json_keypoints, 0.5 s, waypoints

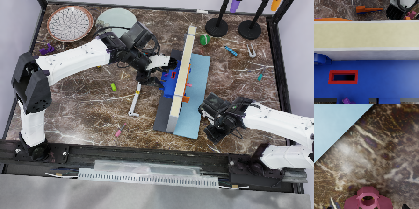R 113 -253 39, 2 1 -100, 64 -77 0, 61. L 268 -32 164, -10 -70 -71, -99 15 0, 59. Camera -156 -26 926, 39 1 -92, 6 -100 2
{"right": {"points": [110.5, -254.8, 158.8, 86.6, -221.7, 38.8, 138.4, -284.6, 38.9]}, "left": {"points": [280.3, 51.4, 249.5, 228.6, -26.3, 164.4, 306.9, -38.0, 164.3]}}

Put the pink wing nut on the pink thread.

{"right": {"points": [109.0, -257.9, 152.3, 84.3, -225.0, 32.3, 136.3, -288.7, 32.3]}, "left": {"points": [280.3, 51.4, 249.6, 234.6, -27.1, 164.3, 301.0, -37.1, 164.4]}}
